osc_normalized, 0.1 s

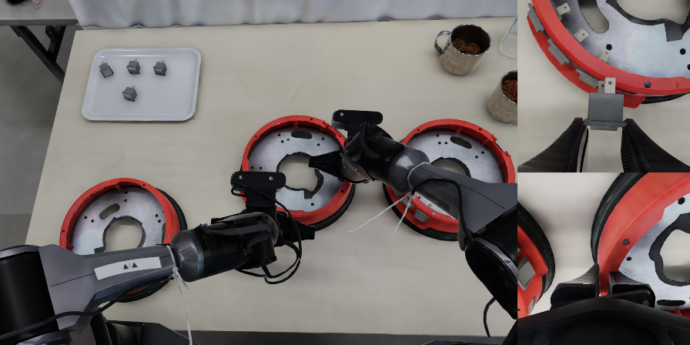R 338 -104 63, 27 -2 -96, 5 100 0, 8. L 213 49 109, 36 -2 -93, -5 -100 1, 24. Camera 0 1 853, 38 8 -92, 6 -100 -7

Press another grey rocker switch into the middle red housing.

[-0.003, 0.001, -0.003, 0.000, 0.000, 0.000, 1.00, -0.030, -0.010, -0.031, 0.005, 0.000, -0.032, 0.66]
